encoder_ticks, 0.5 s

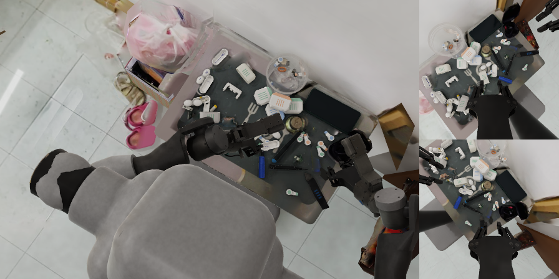R joints -13 51 -11 -112 5 47 44, 326 -245 137, 29 35 -89, 79 -62 1, 28. L joints 10 13 40 -114 -3 64 -2, 296 -19 122, 40 -37 -84, -68 -73 0, 41. Camera 81 12 1268, 13 7 -99, 48 -88 0
1906,2626,1927,771,2107,2582,2545,28,2157,2196,2499,752,2018,2778,2025,41

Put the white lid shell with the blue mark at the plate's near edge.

1906,2626,1927,771,2107,2582,2545,28,2058,2113,2545,916,2025,2788,2018,34
